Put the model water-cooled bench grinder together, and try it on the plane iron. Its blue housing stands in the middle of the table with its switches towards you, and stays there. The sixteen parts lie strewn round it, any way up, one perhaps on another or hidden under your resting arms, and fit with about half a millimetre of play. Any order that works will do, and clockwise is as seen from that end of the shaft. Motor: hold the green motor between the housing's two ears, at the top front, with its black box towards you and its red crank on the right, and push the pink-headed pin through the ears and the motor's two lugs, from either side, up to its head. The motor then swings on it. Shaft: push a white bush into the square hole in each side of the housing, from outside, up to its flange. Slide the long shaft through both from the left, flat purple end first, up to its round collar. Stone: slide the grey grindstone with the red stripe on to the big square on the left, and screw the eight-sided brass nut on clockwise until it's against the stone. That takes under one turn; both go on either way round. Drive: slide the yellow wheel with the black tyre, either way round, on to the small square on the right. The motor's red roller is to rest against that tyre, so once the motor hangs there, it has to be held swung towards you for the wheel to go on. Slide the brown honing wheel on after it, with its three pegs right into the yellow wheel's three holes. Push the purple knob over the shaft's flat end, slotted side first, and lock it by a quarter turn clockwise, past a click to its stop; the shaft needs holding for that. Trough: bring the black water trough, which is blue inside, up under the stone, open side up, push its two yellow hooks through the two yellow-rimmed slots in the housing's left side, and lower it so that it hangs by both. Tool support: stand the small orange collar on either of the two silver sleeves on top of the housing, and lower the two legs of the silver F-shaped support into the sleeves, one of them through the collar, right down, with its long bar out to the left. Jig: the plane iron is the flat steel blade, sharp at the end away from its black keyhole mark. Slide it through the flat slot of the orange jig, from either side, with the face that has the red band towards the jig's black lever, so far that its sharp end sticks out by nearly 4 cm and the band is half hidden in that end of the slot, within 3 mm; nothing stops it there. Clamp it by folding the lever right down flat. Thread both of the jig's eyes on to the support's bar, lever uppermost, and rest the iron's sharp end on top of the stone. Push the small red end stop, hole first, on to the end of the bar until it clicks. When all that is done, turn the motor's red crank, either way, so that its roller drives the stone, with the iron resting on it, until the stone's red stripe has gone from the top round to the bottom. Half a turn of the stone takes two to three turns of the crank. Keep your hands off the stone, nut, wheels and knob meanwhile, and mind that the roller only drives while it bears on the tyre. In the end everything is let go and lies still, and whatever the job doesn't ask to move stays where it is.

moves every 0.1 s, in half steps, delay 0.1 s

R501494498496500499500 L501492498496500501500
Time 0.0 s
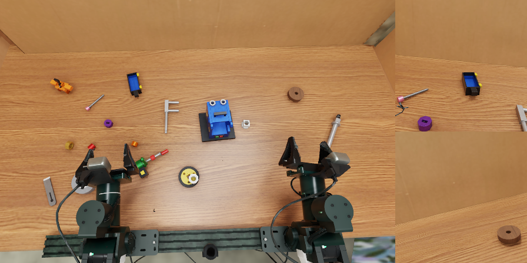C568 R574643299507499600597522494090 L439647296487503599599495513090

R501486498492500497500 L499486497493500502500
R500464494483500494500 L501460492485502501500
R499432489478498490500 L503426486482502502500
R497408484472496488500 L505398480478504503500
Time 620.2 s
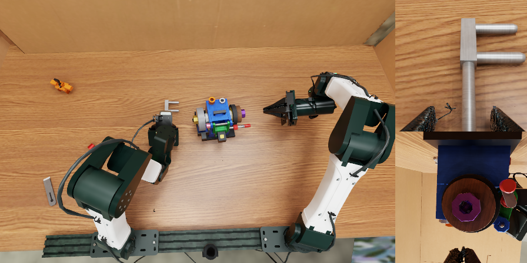C568 R556671335405532506495505400000 L470694335495551586600507502033

L503496541506502496500
L503492533506502496500
L502492530504502495500
L503492533504502495500
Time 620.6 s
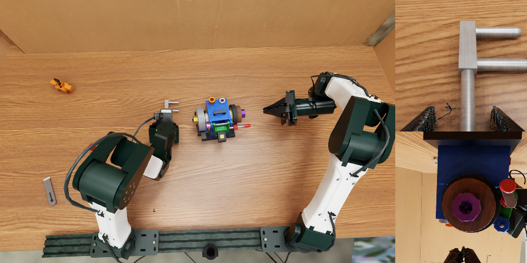C568 R556671335405532506495505400000 L470695338495550586600507502033

L503494535504502495500
L503496535504502495500
L501498528504502495500
L501498522
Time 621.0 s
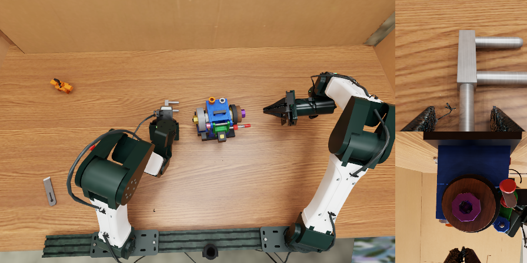C568 R556671335405532506495505400000 L470695341495549587600506503033

L500498517
L501498515
L501498515
L501498515
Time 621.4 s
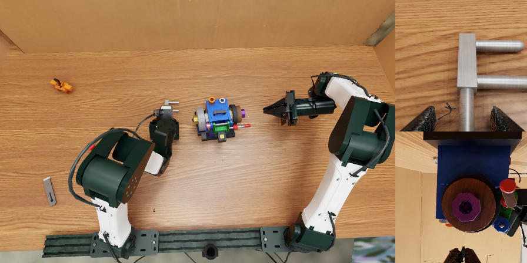C568 R556671335405532506495505400000 L470695342495549587600506503033

L501498511
L502498507
L501498504
L501498503
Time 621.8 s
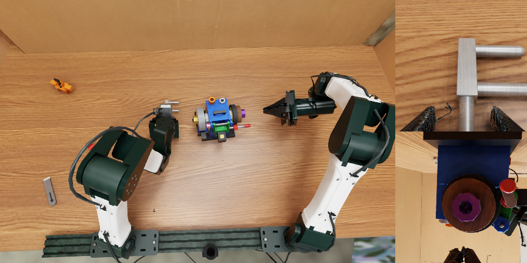C568 R556671335405532506495505400000 L470695344496549587600504502033

hold
hold
L499498502500500500466
L499498502500500500466
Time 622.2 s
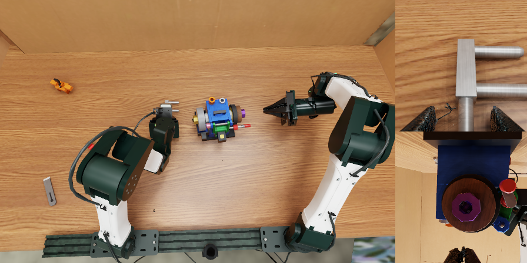C568 R556671335405532506495505400000 L470695344497549587600504502022

L500498500500500500490
L500498500500500500491
L500498500500500500491
L500498500500500500491
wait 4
R492492499501498498514 L500492500
R484482499503496497509 L500484500
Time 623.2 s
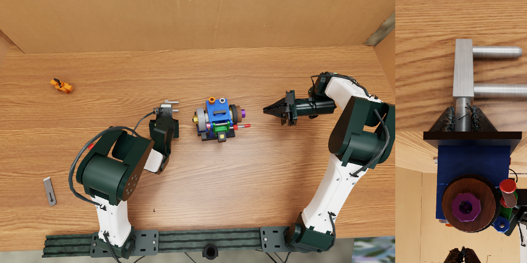C568 R556671335405532506495505400002 L470695344497549587600504501009

R470458496505492491511 L505462498501502503491
R458432492509488486500 L511442498503506503491
R442400484515486480511 L518406496508514507491
R438386479519484477508 L527376495516520510491
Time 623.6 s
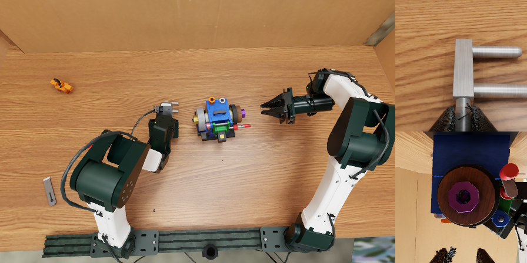C568 R552666335406534504499507400016 L470693343497553585600507500009

R435382469517486476511 L534352486520530515491
R437390461514488477508 L536352474520536522491
R441392456514492477512 L540358459520540528491
R444392453517494476508 L537366447519544530491
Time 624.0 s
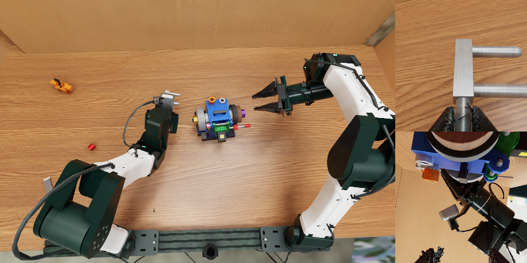C568 R541647330410544500509517402031 L472672341503547588598516488010

R446392448518496479508 L533380440521544532491
R449394445520498479505 L532394437522544533491
R459406448518500483500 L536420445522542535491
R468418453518502485500 L538444452521542537491
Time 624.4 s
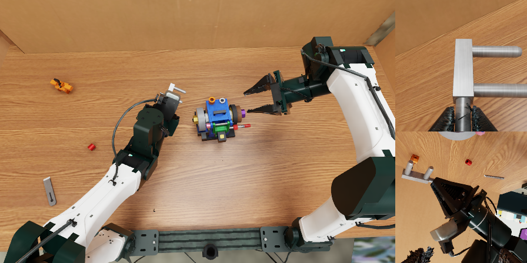C568 R532632322414551500514524404041 L476653334513540591592530473010

R479442468512504489500 L541468466521540537491
R488458479510504491500 L543480473521540537491
R494476492506504494500 L546484478524540536491
R497482497508502494500 L548480478526540534491
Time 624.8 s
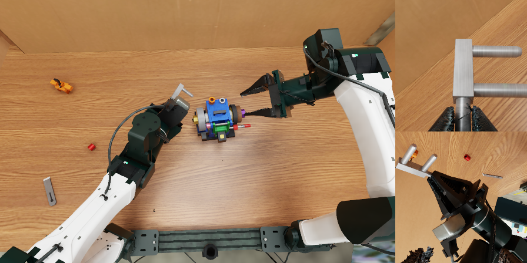C568 R527622315416555503516529405041 L480645330524534591578548461010

R498486499508500496500 L548478478528540535491
R499484497508500496500 L548478476530538536491
R498484499510500497500 L546478476533536534491
R498484499510500497500 L547478474533536534491
